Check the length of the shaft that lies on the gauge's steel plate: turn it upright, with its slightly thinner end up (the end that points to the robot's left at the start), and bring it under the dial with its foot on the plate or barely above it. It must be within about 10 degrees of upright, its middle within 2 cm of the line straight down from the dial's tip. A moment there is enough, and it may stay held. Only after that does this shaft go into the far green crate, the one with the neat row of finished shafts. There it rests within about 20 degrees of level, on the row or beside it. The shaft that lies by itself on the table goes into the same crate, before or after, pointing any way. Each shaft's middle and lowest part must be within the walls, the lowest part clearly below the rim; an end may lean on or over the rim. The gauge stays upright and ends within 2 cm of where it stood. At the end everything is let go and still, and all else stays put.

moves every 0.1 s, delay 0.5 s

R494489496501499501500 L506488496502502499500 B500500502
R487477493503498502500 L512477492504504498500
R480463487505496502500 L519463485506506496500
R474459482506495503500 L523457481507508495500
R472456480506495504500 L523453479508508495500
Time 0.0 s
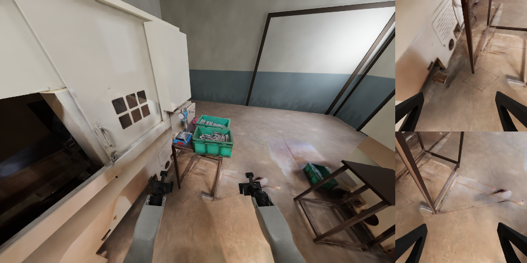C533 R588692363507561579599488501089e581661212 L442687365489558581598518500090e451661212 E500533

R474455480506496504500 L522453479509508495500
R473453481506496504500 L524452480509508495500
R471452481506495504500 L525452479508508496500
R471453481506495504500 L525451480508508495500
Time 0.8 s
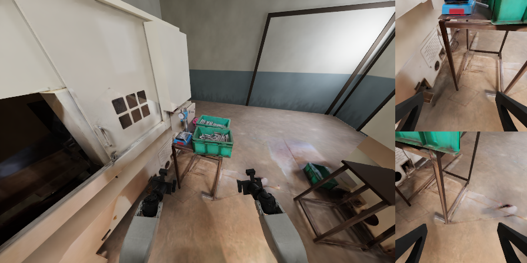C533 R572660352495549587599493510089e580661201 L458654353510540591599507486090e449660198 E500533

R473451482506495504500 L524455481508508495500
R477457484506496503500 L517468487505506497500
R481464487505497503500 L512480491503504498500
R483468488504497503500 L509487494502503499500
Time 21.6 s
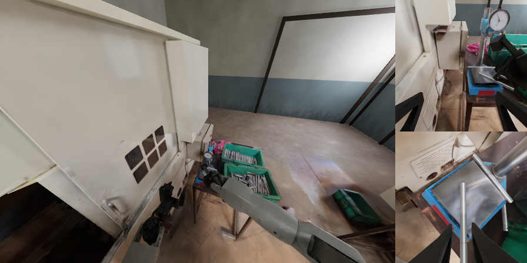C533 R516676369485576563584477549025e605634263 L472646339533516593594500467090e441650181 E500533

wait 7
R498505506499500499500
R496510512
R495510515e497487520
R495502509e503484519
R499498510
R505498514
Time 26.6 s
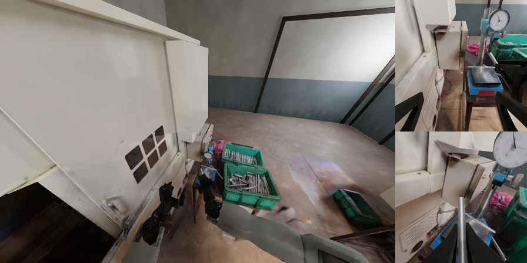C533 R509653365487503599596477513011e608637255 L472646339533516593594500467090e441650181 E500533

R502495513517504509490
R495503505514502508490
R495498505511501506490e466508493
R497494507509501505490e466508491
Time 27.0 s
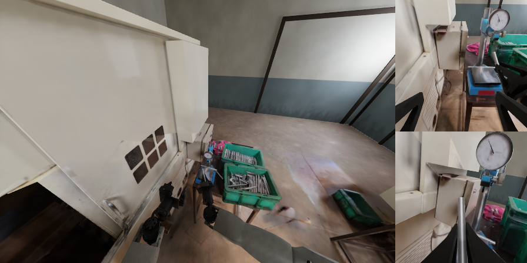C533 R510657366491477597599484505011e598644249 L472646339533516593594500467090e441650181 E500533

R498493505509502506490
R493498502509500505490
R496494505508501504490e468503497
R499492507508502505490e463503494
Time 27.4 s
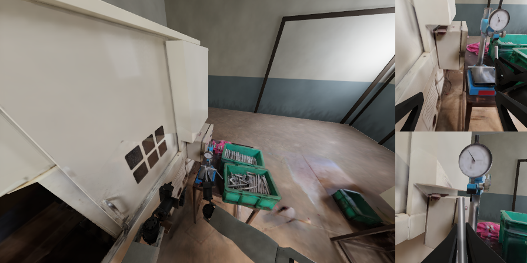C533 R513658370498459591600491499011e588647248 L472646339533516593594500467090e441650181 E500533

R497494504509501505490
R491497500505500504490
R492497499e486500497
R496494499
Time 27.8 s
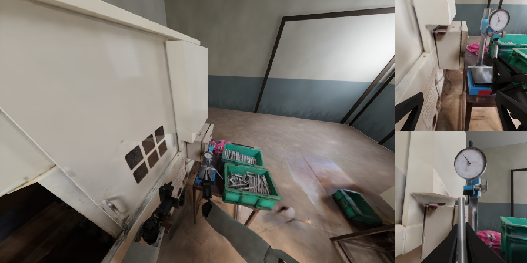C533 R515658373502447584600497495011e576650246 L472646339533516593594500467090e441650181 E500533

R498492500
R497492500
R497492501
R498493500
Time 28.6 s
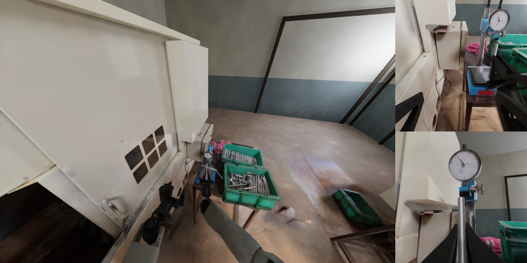C533 R514658374506441581600501494011e566651245 L472646339533516593594500467090e441650181 E500533

hold
hold
R502503506
R502507510500500501490
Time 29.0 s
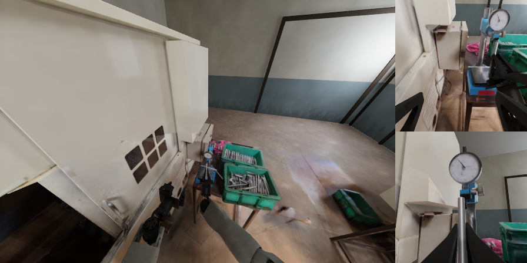C533 R514657374506441580600502494011e566650246 L472646339533516593594500467090e441650181 E500533

R502506510e479498500
R502502510e476498497
R499503506
R493506504499499501490
R499504504e485498499
R503500507e485497499
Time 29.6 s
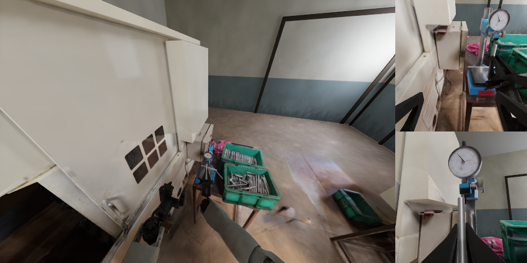C533 R515659377506440580600502494011e563650247 L472646339533516593594500467090e441650181 E500533

R502501506
R496502504
R499500504
R501499504
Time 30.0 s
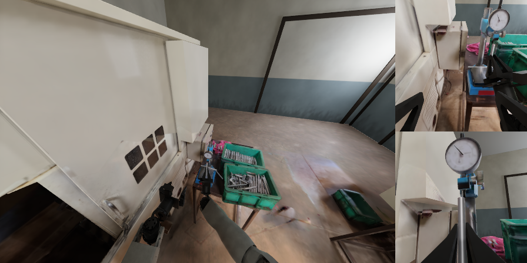C533 R515660380506440580600503494011e557650247 L472646339533516593594500467090e441650181 E500533

R501499502e495498499
Re495498499
hold
R497500499
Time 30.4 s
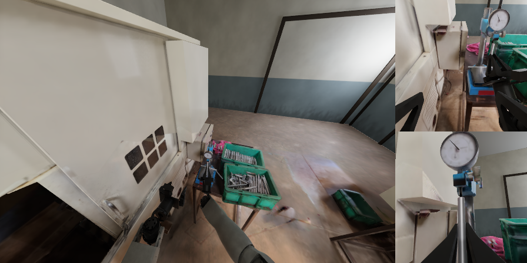C533 R516660381508440580600504493011e554649247 L472646339533516593594500467090e441650181 E500533

hold
R502500501
hold
hold
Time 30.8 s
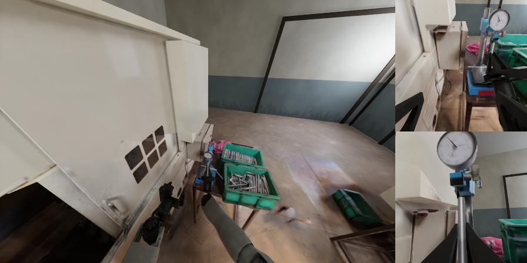C533 R516660382508441580600504493011e553649247 L472646339533516593594500467090e441650181 E500533

hold
hold
hold
hold
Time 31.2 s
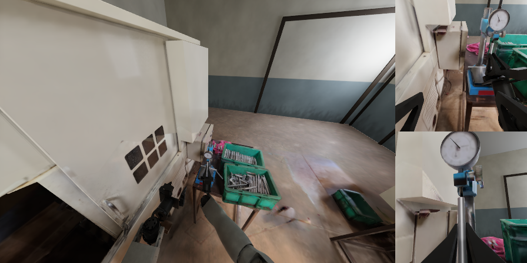C533 R516660382508441580600504493011e553649246 L472646339533516593594500467090e441650181 E500533

hold
R498495487498500500490
R496492474497500500490
R497489464496498500490
R498485464496496499490
R510482476492494498490
R518477486489490497490
R526471492488488496490
R528468494488487496490
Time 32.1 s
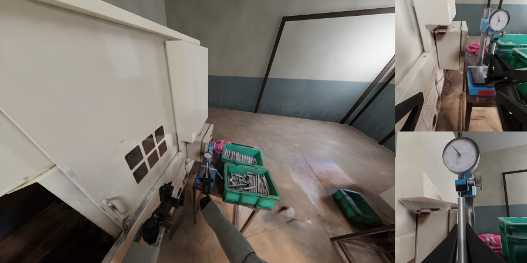C533 R514658377508444582600504494011e555651240 L472646339533516593594500467090e441650181 E500533

R526468495488487496490
R524468495489487496490
R524469496488487496490
R525471497488488495490
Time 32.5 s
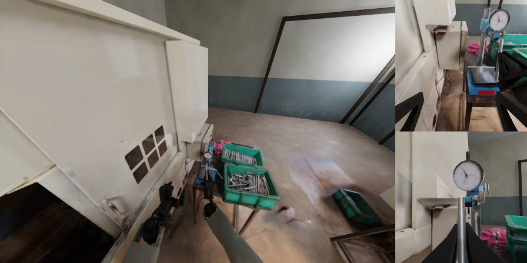C533 R516649368493458590600501509011e570655225 L472646339533516593594500467090e441650181 E500533

R529476502487490495490
R530480506486492495490
R532485511486495495490
R533486515488497495490
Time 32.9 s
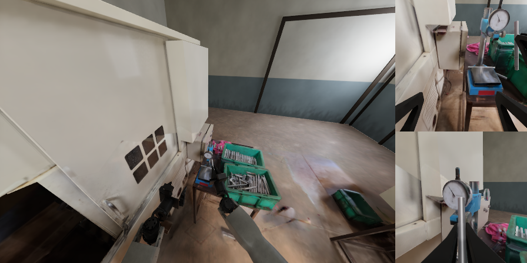C533 R524638366473476593596501528010e591653221 L472646339533516593594500467090e441650181 E500533

R523490511492498497490
R522494512492500497490
R525500515490501496490
R526500517490501496490
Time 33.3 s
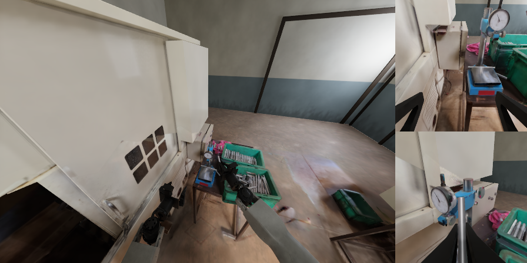C533 R536632368461498592592503539010e606648223 L472646339533516593594500467090e441650181 E500533

R532497521491502496490
R533500522490503495490
R532503521489503495490
R521500515494502497490
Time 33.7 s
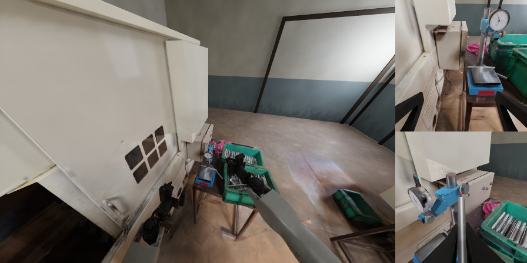C533 R545632373460514591592505540010e613644228 L472646339533516593594500467090e441650181 E500533

R522500515494503497490
R526504517490503496490
R531505521489503495490e515482525
R525496518494503497490e516483520
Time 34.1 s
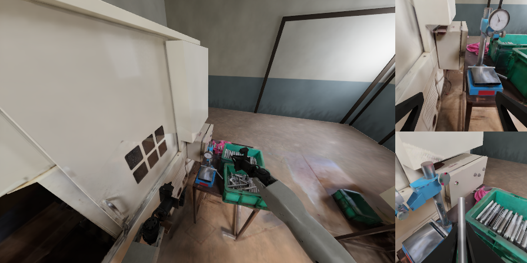C533 R558634381465530589593505535010e616641234 L472646339533516593594500467090e441650181 E500533

R528495518494503496490
R529502519491503496490
R532505522489504495490
R522499516493502497490e515480520
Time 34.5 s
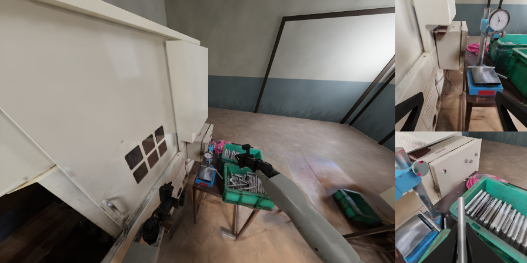C533 R566638386469543585595505532010e618638240 L472646339533516593594500467090e441650181 E500533

R523497516494502497490e518476520
R531499519492503495490
R540501523489505494490
R526496517494504497490e512476521
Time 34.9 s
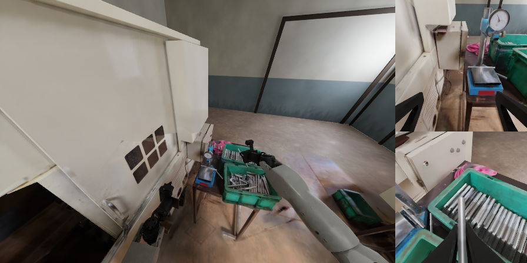C533 R578640393476555580596504527010e623632248 L472646339533516593594500467090e441650181 E500533

R521499517495504498490e511477520
R525508519492506497490
R534512524491509496490
R522514524493509499490e493484526
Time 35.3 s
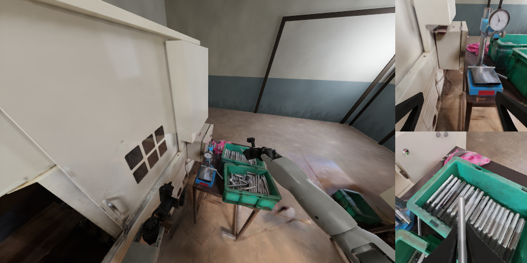C533 R588643399481566573597502523010e626625256 L472646339533516593594500467090e441650181 E500533

R513519522493509499490e491485526
R514521521493509500490
R513508515497507499490
R505512510499504500490
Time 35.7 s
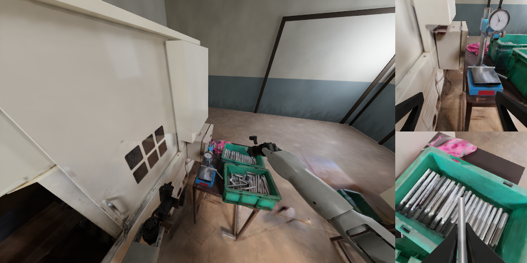C533 R596647405488573567599501516010e627620264 L472646339533516593594500467090e441650181 E500533

R502520507498502500490e500490509
R505521506498503499490e502487510
R505513504
R511504506
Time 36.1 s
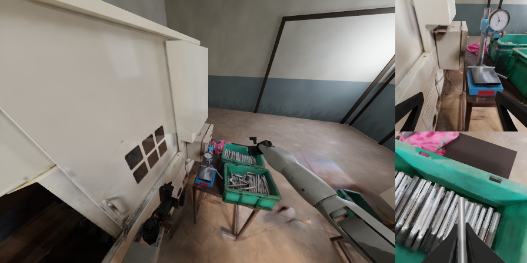C533 R603657413498580561600501502010e623616273 L472646339533516593594500467090e441650181 E500533

R507505504
R503508500e505492503
R501508500e506490503
R503500501
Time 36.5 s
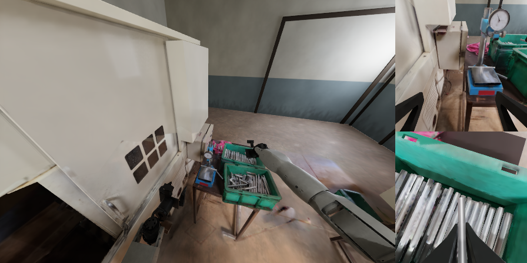C533 R602666414499581559600502500010e621615276 L472646339533516593594500467090e441650181 E500533

R509494505
R508497504
R505503501
R503505500e505492503
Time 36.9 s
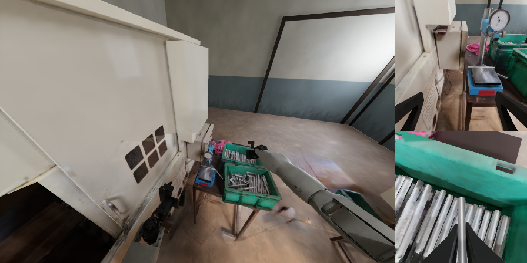C533 R602671414499581559600501500010e621614277 L472646339533516593594500467090e441650181 E500533

R503503500e507490503
R504496501
R507495501
R506497500
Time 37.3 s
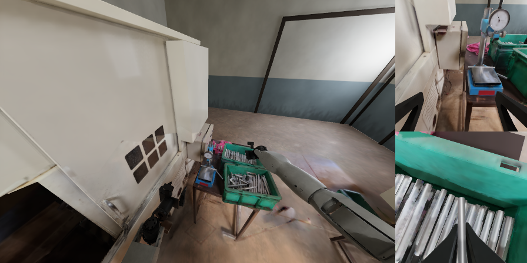C533 R603671415499580560600501499010e622613277 L472646339533516593594500467090e441650181 E500533

R505497500
R504497500
R503497500
R502497501
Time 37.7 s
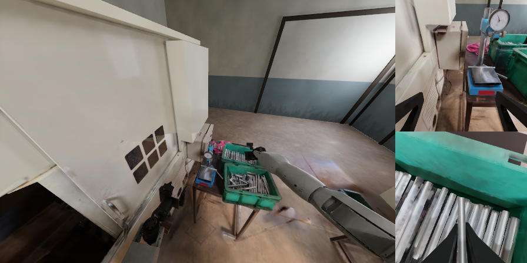C533 R603673415500580560600501500010e623611278 L472646339533516593594500467090e441650181 E500533

R501498500
hold
hold
hold
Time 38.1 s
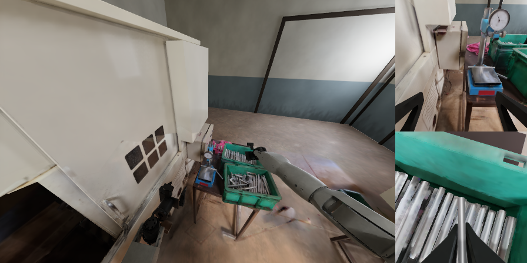C533 R603673415500580560600501499010e623611278 L472646339533516593594500467090e441650181 E500533

hold
R499499500499500500515
R500499500499500500515
R499487500500500500514
R500476499
R500463494e520484496
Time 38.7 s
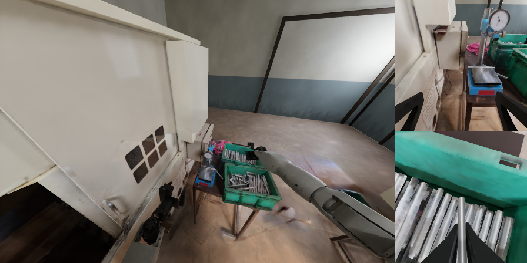C533 R604673415500580560600501499010e623611278 L472646339533516593594500467090e441650181 E500533

R502457490e526480493
R505453487
R505454486
R500468486
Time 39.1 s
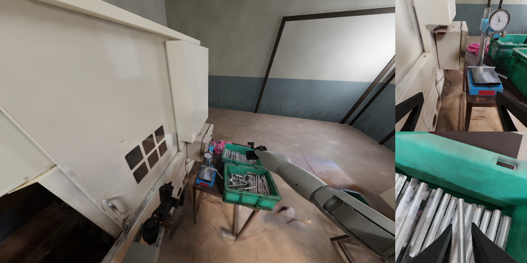C533 R603669415500581559600501499025e625609277 L472646339533516593594500467090e441650181 E500533

R497480487e518482495
R498496490e513485498
R501497497
R504493503
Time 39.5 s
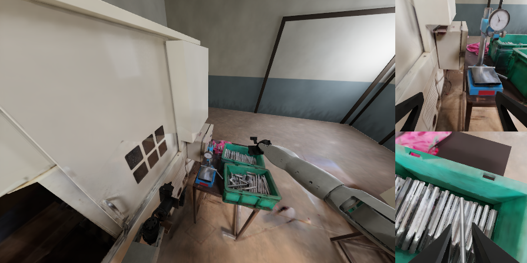C533 R604650411501580560600501498025e633604275 L472646339533516593594500467090e441650181 E500533

R502496502
hold
hold
hold
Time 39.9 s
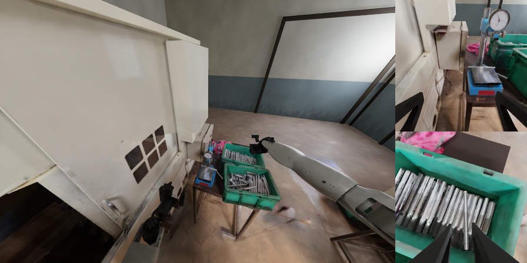C533 R602647406499581559600501500025e638600273 L472646339533516593594500467090e441650181 E500533

hold
hold
hold
R486499497499500501500
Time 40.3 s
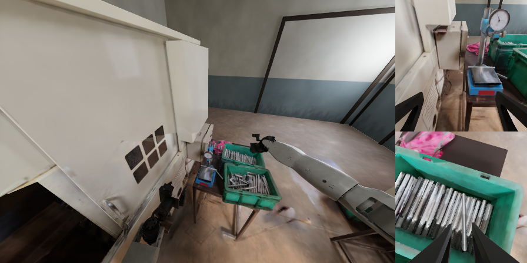C533 R603646407500581559600501499025e638600273 L472646339533516593594500467090e441650181 E500533

R472499495498500503500
R459499494498499505500
R451503492498498505500e493497509
R453505491497499504500e495494510
R475498496
R478488502501500503494
R470490498501500504494
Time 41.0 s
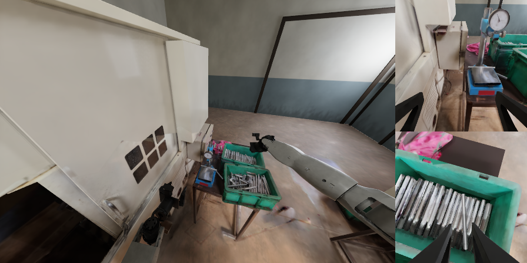C533 R598644407500581559600502497025e636600274 L472646339533516593594500467090e441650181 E500533

R459499493499500504500e493495510
R464501494498499504500e496490510
R468498495498499503500
R469489499500500503500
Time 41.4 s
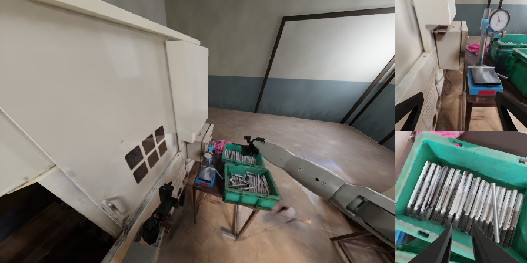C533 R585647404496583556600506498023e634601277 L472646339533516593594500467090e441650181 E500533

R462492497500500504500
R467498495499499504500e494493510
R465501494498499504493e494491511
R467497495499500503493
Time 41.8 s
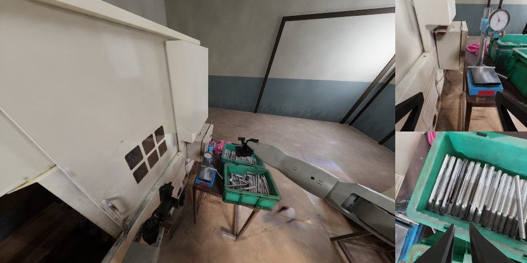C533 R572650401493584554599510497019e631600279 L472646339533516593594500467090e441650181 E500533

R464491499500500504500
R471495497499499503500
R471508495496499503500e489494512
R472518495493499503500e485494514
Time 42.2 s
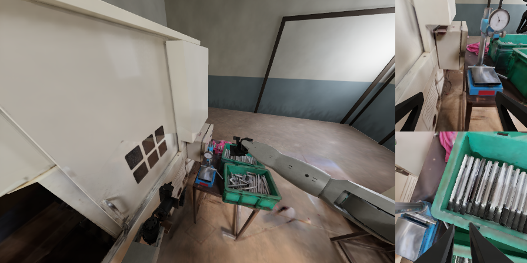C533 R560651398489585551599514497016e628600282 L472646339533516593594500467090e441650181 E500533

R482510499495499502500
R484510502495499501500
R486518500493499501500
R488521500493499501500e485496511
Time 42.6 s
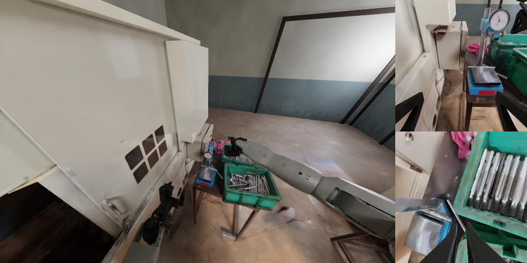C533 R550650397487585550598518496012e624600286 L472646339533516593594500467090e441650181 E500533

R487519498493498501495e488493511
R491512502495497500495
R493503506498498500500
R494501503498499500500
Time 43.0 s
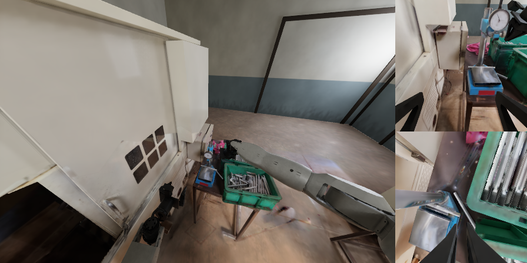C533 R545657398486589543598519495012e619599289 L472646339533516593594500467090e441650181 E500533

R495504501498498500500
R495506500498498500500e495493506
R495506500498498500500e495491507
R496502503498498500500
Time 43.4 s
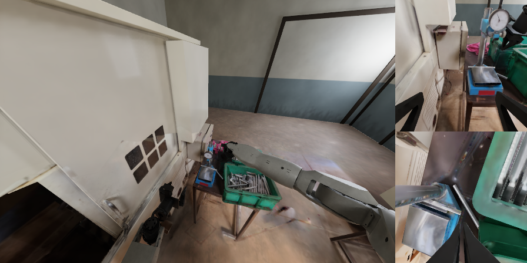C533 R542665398484592535598518496005e615599292 L472646339533516593594500467090e441650181 E500533

R495500505
R495501503499498500500
R495500500
R497499499
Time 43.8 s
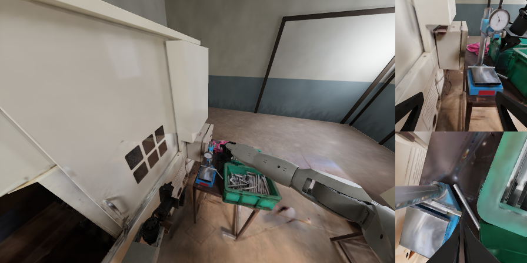C533 R541669397485594532599517498005e613598294 L472646339533516593594500467090e441650181 E500533

R498497500
R498497500
R498497500
R498498500
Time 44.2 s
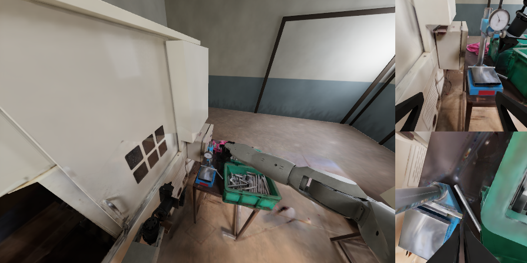C533 R540670398484594530598517499005e611597296 L472646339533516593594500467090e441650181 E500533

R498498500
R498499500
hold
hold
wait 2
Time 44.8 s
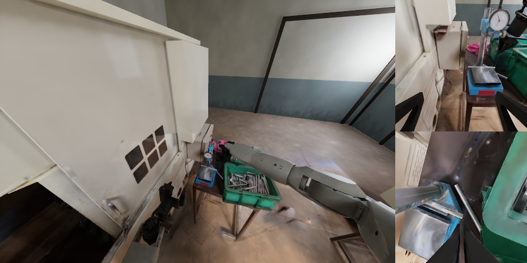C533 R540669398484594530598517499005e611597296 L472646339533516593594500467090e441650181 E500533

R501492500e500492500 L500492500e500492500
R501485500e500485500 L500485500e500485500
R501480500e500480500 L500479500e500480500
R501478500e500478500 L500477500e500478500
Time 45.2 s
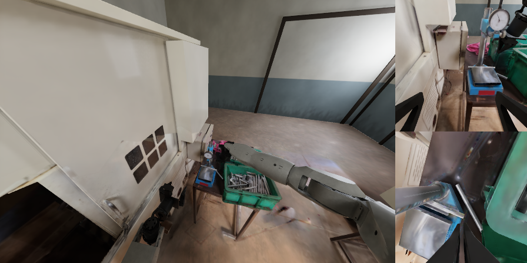C533 R540669398483594530598518500005e611597296 L472646339533516593594500467090e441649181 E500533

R500477500e500478500 L500477500e500478500
R501478500e500478500 L500477500e500478500
R501478500e500478500 L500478500e500478500
R501478500e500478500 L500478500e500478500
R501478500e500478500 L500478500e500478500
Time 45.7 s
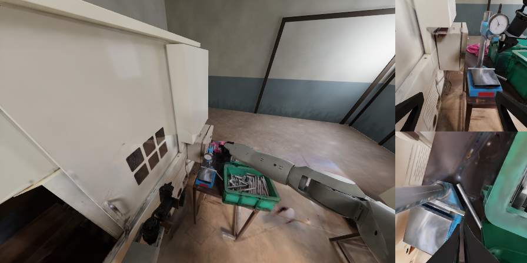C533 R541669399483594530598517500005e613597298 L474646340532516593595500468090e444649182 E500533

R500478500e500478500 L499478500e500478500
R500478500e500478500 L500478500e500477500
R500478500e500478500 L500478500e500477500
R501478500e500477500 L500478500e500477500
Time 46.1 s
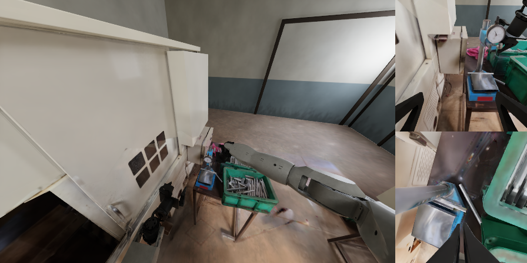C534 R542670398484594530598517498005e611598295 L473647340534516593594500465090e440651182 E500533

R501478500e500478500 L500478500e500478500
R501478500e500478500 L500478500e500478500
R500479499e500478500 L500478500e500478500
R500478500e500478500 L500478500e500478500
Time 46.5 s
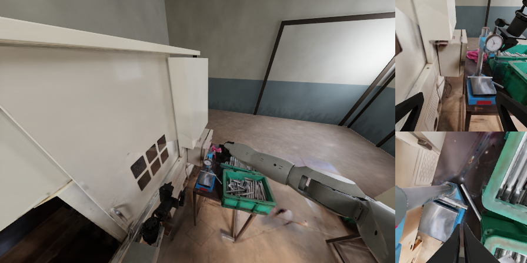C533 R536667397483594530598517500005e608595295 L468644337532516593595500468090e439648179 E500533

R500478500e500478500 L500478500e500478500
R500478500e500478500 L500478500e500478500
R501478500e500478500 L500478500e500478500
R501478500e500478500 L500478500e500478500
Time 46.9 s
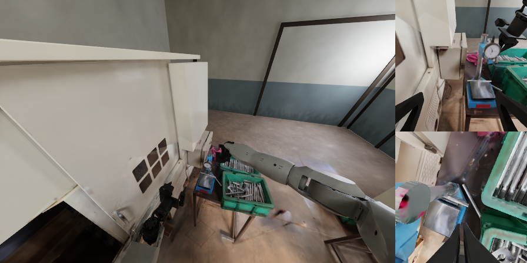C533 R542668399483594530598517500005e612596296 L473644340533516593594500467090e443648181 E500533

R501478500e500477500 L500478500e500477500
R500478500e500477500 L500478500e500477500
R500478500e500478500 L500478500e500478500
R500478500e500478500 L500478500e500478500
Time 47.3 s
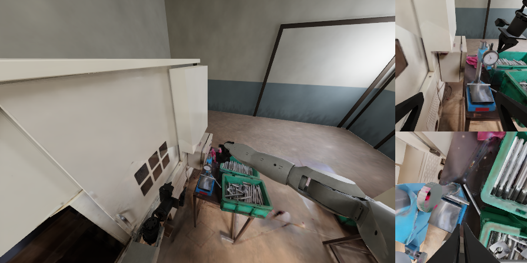C533 R542673396483594530598517500005e614601294 L474650336532516593594500467090e445654178 E500533

R501478500e500478500 L500479500e500478500
R501478500e500478500 L500478500e500478500
R500478500e500478500 L500478500e500478500
R500481500e500481500 L500481500e500481500
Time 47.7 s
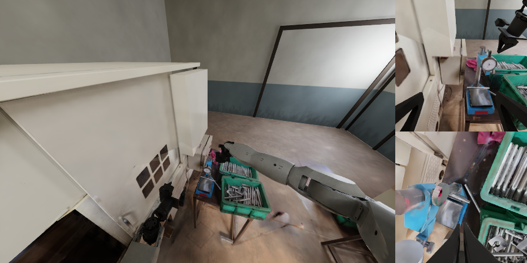C533 R540668399483594530598517500005e611596297 L472644339532516593595500467090e443648181 E500533

R501488500e500488500 L500488500e500488500
R501494500e500494500 L500494500e500494500
Re500497500 L500498500e500497500
Re499498500 Le500498500
